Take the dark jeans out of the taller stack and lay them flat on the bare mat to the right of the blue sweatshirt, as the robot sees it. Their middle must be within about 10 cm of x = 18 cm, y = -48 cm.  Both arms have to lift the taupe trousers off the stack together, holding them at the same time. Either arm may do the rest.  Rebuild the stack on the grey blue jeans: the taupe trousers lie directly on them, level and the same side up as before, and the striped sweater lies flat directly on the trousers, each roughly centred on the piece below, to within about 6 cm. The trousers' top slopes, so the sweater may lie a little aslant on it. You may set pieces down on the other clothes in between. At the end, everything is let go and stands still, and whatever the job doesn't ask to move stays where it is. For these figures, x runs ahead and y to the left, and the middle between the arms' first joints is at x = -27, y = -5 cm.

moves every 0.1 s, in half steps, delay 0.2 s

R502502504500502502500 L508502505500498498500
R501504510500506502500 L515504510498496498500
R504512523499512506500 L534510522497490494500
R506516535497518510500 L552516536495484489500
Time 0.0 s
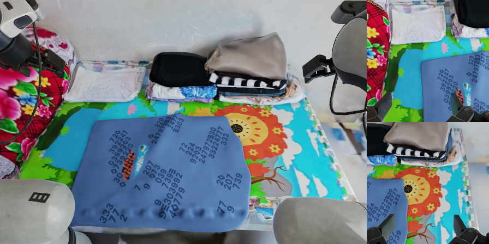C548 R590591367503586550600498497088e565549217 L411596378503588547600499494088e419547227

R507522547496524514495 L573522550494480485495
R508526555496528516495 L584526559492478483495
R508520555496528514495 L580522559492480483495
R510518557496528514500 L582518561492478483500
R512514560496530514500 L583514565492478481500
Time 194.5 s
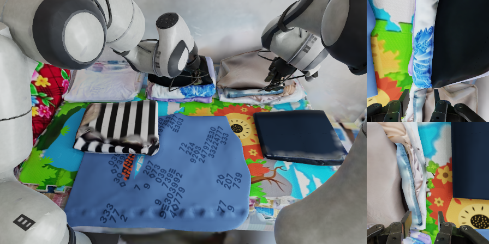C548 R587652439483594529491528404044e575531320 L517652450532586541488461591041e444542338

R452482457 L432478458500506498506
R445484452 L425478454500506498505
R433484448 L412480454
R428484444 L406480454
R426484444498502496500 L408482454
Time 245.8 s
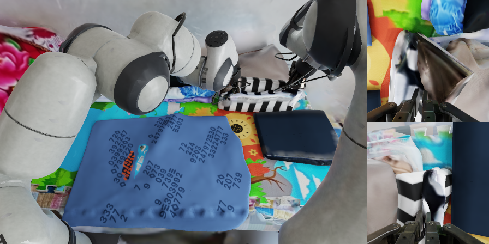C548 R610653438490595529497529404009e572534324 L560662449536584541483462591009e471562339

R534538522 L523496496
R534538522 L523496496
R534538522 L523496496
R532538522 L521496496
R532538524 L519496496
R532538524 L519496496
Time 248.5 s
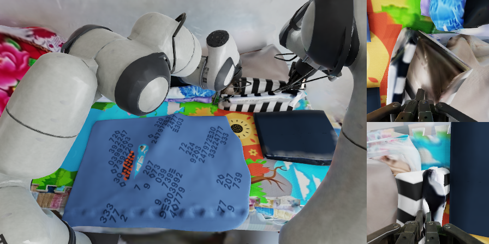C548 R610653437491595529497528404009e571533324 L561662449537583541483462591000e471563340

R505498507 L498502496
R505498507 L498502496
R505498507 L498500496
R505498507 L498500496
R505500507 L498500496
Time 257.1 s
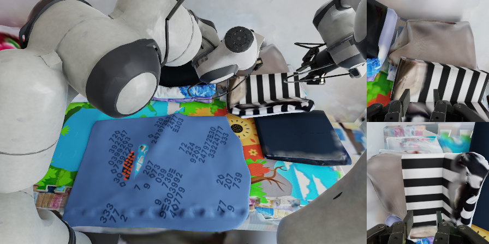C548 R613635433478584550507553415041e578525307 L562638438529573562593462501041e469546324

R510506479514500500509 L485508470519530544508
R510504479514502500500 L485510470519532544505
R510504479514502500508 L485510470519532544508
R510504479516502500500 L485510470519532544505
R510506479516502500508 L485512470519530546508
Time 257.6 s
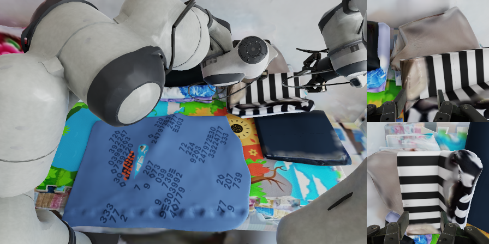C548 R613638428476581554508557418053e579524304 L563640433522573565597489479052e471546321

R512508479516502500500 L487512468519530546505
R512510479514502498507 L489516469519532546508
R512514481514502498500 L493520471519532546500
R512516483512504497506 L493528473517532546507
R512518485512504497500 L495532475517532546500
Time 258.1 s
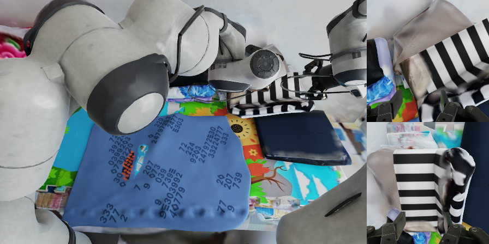C548 R612640423475577559508562422063e579524302 L564642427516571568590518460063e473546317

R512518485512504497506 L498536478517532546506
R512520485512504497500 L502540480517532544500
R514522485512504497506 L504542482517532546506
R514522485512504497500 L506544483519532546500
R513524487512504497507 L508542483519532546507e532526481
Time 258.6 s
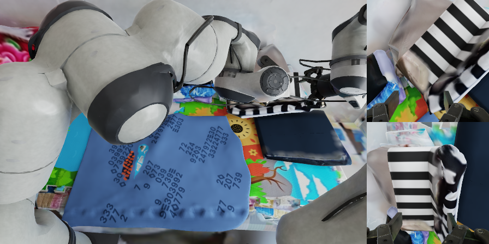C548 R611645420474574562507566425071e580524302 L564647422511569571572544446071e475547314

R513524489512504497500 L512540483519532544500
R513526489512502497507 L514538485519534544507
R513526489512502497500 L513536489521534545500
R515528492510502499506 L513534493520532542506
R517526494510504499500 L512530497520528538500
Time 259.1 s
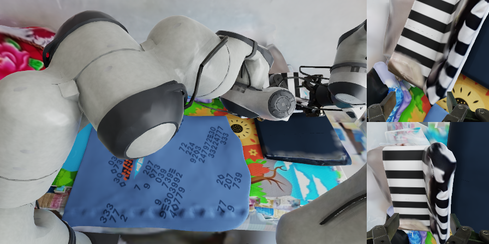C548 R610649416474571566507569428080e580524302 L566654416507567574545564438080e479549311

R520524498508504497500 L514524500519524532500
R522522502506504497500 L513516505516518522500
R522520504506504497500 L513512507514516520500
R522522504506504497500 L513512509514516520500
R524524505506504497500 L511514509514518520500
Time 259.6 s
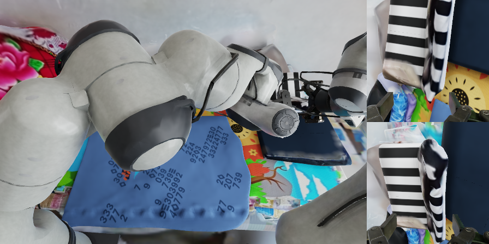C548 R609651413473568568507572431085e580524302 L567659412505563577522575437084e482552309

R526524505506504497500 L511512509514516516500
R526524505506504497500 L511512507512514515500
R526522505507504495500 L511512507513512513500
R527520507505504494500 L511508509511510511500
R527518509505506494500 L511506511511508507500
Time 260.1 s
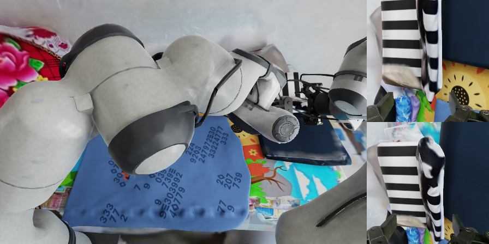C548 R609653412473567569506573432085e580524302 L567661411505562578511578438084e483553309

R527514511504506496500 L511504513510506505500
R527514511504506496500 L508504515510506503500
R527514511504504496500 L508504515510504503500
R525514509502504496500 L508504515510504503500
R521510510 L509506511508504503500
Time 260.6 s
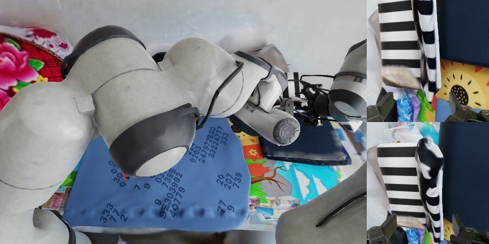C548 R609654412473566570506574432085e580524303 L568661411505561579507579439084e483554308

R515504512 L507504507
R507498513 L504502502
R503496508
R500496504
R496498500 L498496500
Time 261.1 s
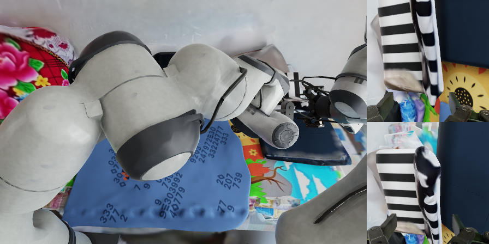C548 R612655413475566571506574433085e580525306 L569662412506558581504581442084e485556308

R496498498
R496500498
R496500498
R496500498
R496500498
R496500498
R496500498
R496498498
R496504500502500500500 L498504502500500498500
R496508502 L498510504
R497520506504498496493 L501524512503500494495
R499532510507498495493 L502538520503500492495
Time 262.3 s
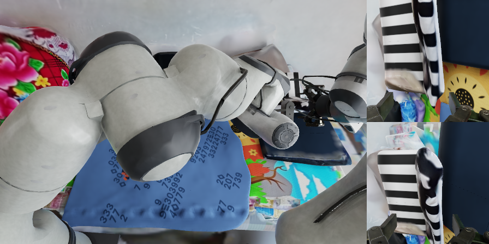C548 R612655414476566571506574433085e580525307 L569661413506558582505581442084e485556308

R500546516509498493484 L505556531505500489486
R502556520509498493490 L512570538505502489491
R505558527507498493486 L519572544507502489487
R506556535505498492494 L523568547507502491495
R508550541503498492494 L525558545505504492494
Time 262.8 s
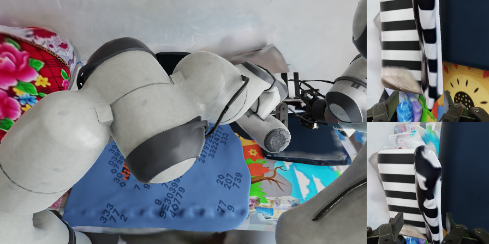C548 R611660415477561576507578438067e580527311 L568667416508555583511583445070e487560309

R503544545503498494500 L525548545503504494500
R499538544 L523540547500504496500
R497534544 L521534547498504496500
R501526532 L518528536498504496500
R501522530 L515526532
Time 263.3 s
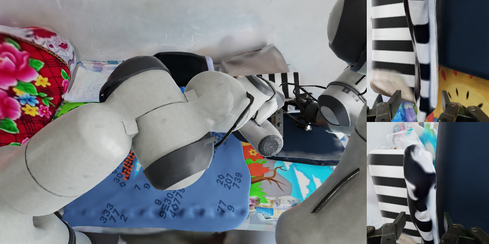C548 R611667421478560577508580440061e579532321 L569675423509552585513584448064e491569312

R501518526 L515526528
R499516526 L515526526
R500512522 L514524522
R498512522 L514526522
R498512522 L512526521
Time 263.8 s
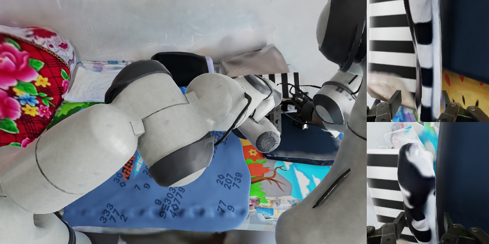C548 R611670425478560577509580440061e578535326 L570676428509551585514584448064e492572315

R498512522 L512526521
R498512520 L512526519
R498510518 L512524519
R498510514 L511522513
R501508512 L511520511
